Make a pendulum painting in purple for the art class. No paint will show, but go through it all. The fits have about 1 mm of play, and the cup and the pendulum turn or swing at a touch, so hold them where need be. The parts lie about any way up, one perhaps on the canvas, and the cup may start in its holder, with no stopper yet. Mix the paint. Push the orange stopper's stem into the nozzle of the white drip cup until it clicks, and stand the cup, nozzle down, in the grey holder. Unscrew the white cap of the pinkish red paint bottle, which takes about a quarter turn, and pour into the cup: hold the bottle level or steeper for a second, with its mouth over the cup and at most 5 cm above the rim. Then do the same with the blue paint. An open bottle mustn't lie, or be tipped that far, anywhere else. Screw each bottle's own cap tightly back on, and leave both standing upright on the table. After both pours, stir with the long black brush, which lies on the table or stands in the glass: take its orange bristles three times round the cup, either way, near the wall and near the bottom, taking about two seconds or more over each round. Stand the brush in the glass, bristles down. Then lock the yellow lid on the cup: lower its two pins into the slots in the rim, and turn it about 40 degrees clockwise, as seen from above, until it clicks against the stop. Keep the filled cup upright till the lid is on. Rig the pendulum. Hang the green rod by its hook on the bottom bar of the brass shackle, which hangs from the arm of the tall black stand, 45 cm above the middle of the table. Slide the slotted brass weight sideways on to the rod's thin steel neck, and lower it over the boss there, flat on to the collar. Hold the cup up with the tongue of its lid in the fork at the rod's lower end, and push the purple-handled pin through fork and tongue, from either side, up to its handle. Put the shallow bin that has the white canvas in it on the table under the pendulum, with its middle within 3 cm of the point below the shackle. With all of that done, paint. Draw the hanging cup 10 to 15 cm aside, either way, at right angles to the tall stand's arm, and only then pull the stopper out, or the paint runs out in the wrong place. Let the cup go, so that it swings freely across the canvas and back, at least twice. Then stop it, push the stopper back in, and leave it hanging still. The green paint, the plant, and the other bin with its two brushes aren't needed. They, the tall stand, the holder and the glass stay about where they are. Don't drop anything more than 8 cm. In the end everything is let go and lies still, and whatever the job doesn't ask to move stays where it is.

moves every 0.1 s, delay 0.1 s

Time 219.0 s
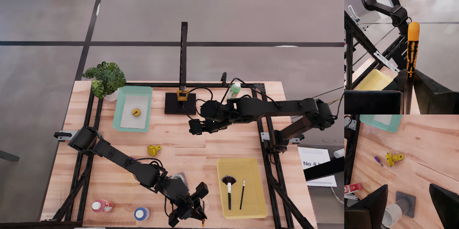C565 R518700323442581504578554530049 L523703243574537443432541439007

L500492500
L500498500
hold
hold
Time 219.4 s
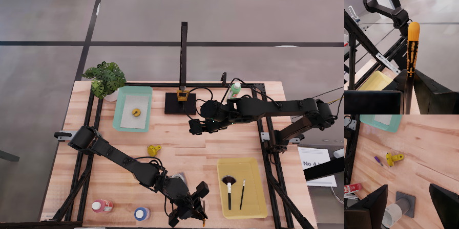C565 R518700323442581504578554530049 L523702243574537443432541439007

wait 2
R500499499501499501500
R499496495502495505500
R498492490505491510500
R498486485508487516500
R499482481510484520500
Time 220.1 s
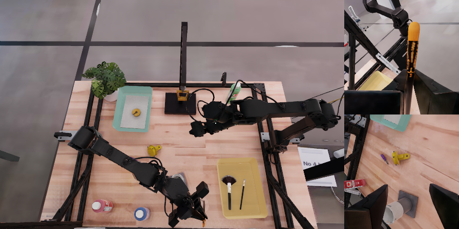C565 R517697320432573501567561542049 L523702243574537443432541439007

R501480481512483522500
R504479479513483523500
R507478479513485523500
R510479482512487522500
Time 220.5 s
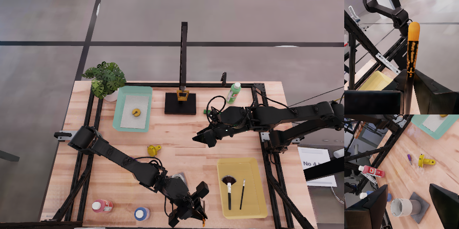C565 R518689312413549493534568565049 L523702243574537443432541439007

R511483485510490519500
R510486489508493515500
R506492493505495509500
R503497498502498504500
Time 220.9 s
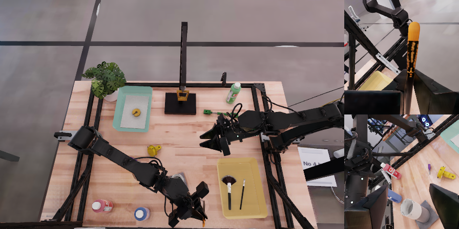C565 R521683307406531487511564576049 L523702243574537443432541439007

hold
hold
hold
hold
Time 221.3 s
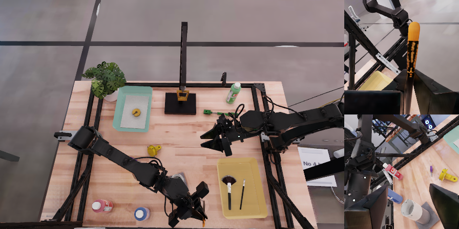C565 R522683307406530487510564576049 L523702243574537443432541439007

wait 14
L500500501501500500494
L502503504505498499494
L504508510510496499494
L505510516515494497494
L506514521520492498494
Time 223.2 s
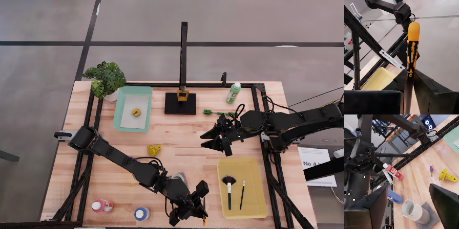C565 R522683307406530487510564576049 L525704247577541451436550442007

L505517526525491498494
L503517530530491499494
L500516534534491500494
L498515537537492501494
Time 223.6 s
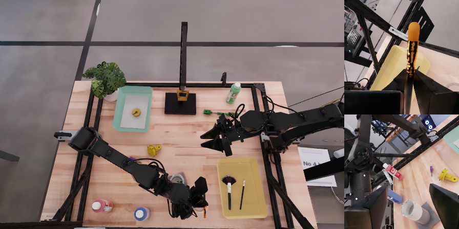C565 R522683307406530487510564576049 L526710258582553479444572460007

L495512540539493503494
L492507541541493504494
L488503540542494506494
L486499540542495508494
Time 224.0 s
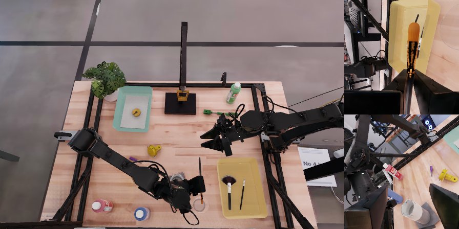C565 R522683307406530487510564576049 L523712275581557517443582500007

L484495537541496510494
L484492533539496511494
L485489529535496511494
L485487524532497510494
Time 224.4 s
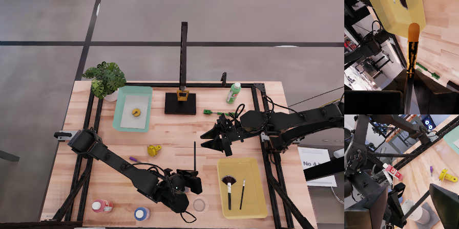C565 R522683307406530487510564576049 L517708288573548549432563539007

L487487520528497510494
L489488515523498509494
L492490511516498506494
L495495506509499503494
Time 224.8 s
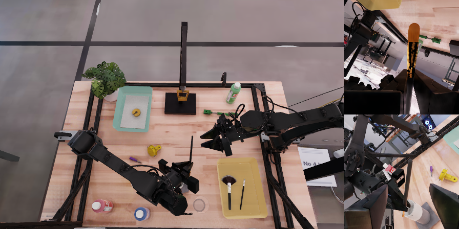C565 R522683307406530487510564576049 L513703295567537564426540554007

L498499502504500502494
hold
hold
hold
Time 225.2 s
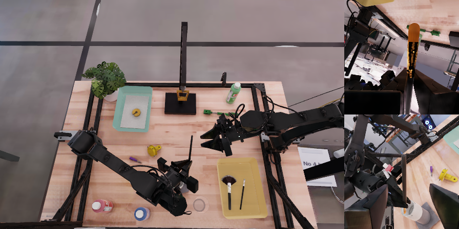C565 R522683307406530487510564576049 L513702295567536566426538555007

hold
R495501498501500500479
R492502496502500501479
R490503496502501501487
R493503497
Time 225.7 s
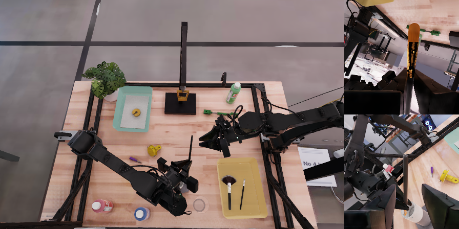C565 R519683305405530488510563577029 L513702295567536566425538555007

R494503498501500501500
R493502498
R495503499
R496503499
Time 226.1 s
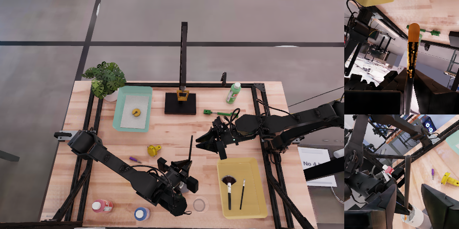C565 R517685305405529488509562578029 L513702295567536566425538555007

R495502499
R495502498501500500500
R495501498
R496501499
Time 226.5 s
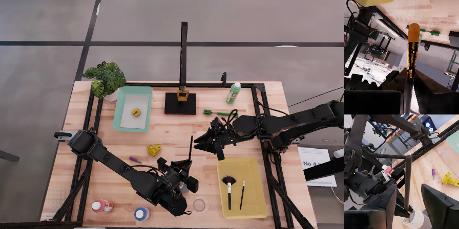C565 R515685304405529488509562578029 L513702295566536566425538555007

R496501499
R496501499
R496501499
R496500500
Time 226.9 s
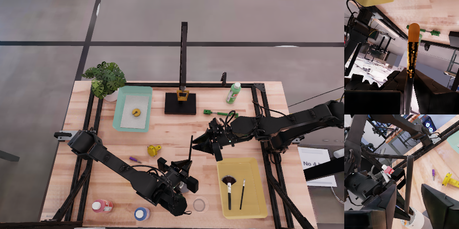C565 R513686304405529488509562578029 L513702295566536566425538555007

R496502500
R496501499
R495501499
R495501499
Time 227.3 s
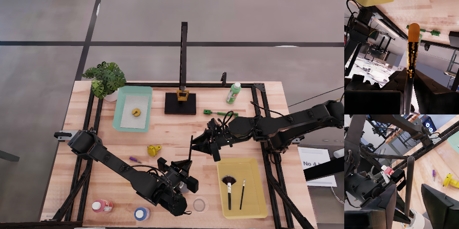C565 R512686304405529488509562578029 L513702295566536566425538555007

R496500499
R496501499
R497501499
hold
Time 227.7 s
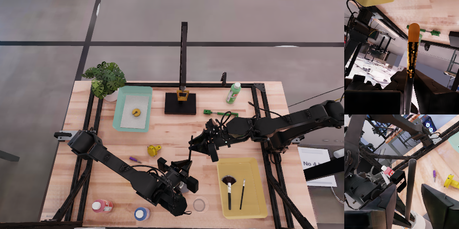C565 R510686304405529488509562578029 L513702295567536566425538555007

hold
hold
R500500500500500500471
R500499500500501501471
